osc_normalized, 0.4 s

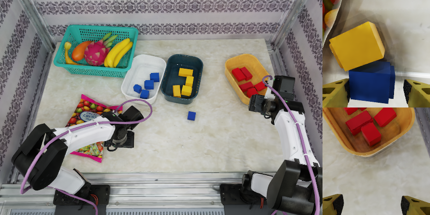R 299 -377 141, 53 -13 -83, -24 -97 0, 59. L 200 178 30, 20 13 -97, 1 -99 -13, 56. Camera -167 2 953, 49 1 -87, 0 -100 -1

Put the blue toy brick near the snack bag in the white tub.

[0.000, 0.000, 0.000, 0.000, 0.000, 0.000, -0.29, -0.002, -0.004, -0.002, 0.000, 0.000, 0.000, -0.23]
